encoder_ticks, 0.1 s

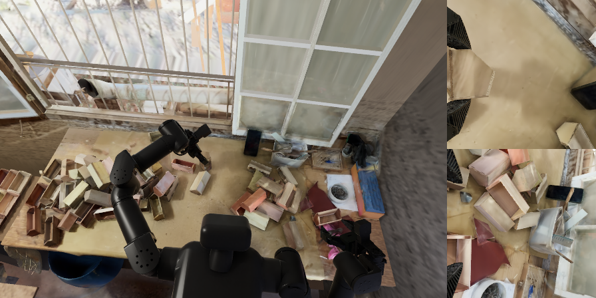R joints 23 -24 -72 -151 4 75 96, 263 -448 188, 75 30 -59, 36 -93 -2, 95. L joints -99 38 -88 -82 70 69 -25, 580 136 106, 24 -34 -91, -80 -59 1, 60. Camera -161 -2 1272, 57 3 -82, 9 -100 3
2314,1777,1234,331,2098,2905,3139,95,924,2482,1050,1113,2844,2832,1763,60

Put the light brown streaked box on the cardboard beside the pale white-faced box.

2314,1777,1234,331,2098,2905,3139,95,920,2480,1041,1118,2837,2829,1757,82
